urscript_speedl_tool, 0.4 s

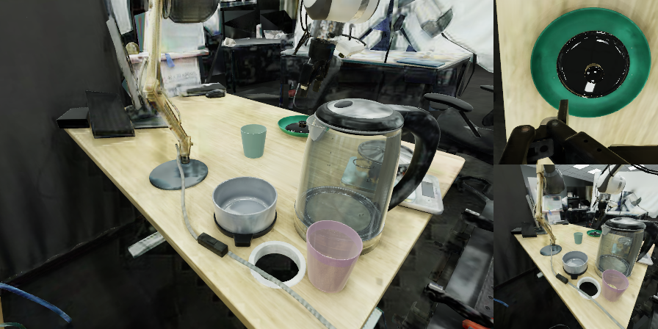R 203 217 846, -14 99 10, -61 -1 -79, 88. Camera 349, -1 49 87, 100 2 0

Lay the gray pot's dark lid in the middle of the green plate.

halt
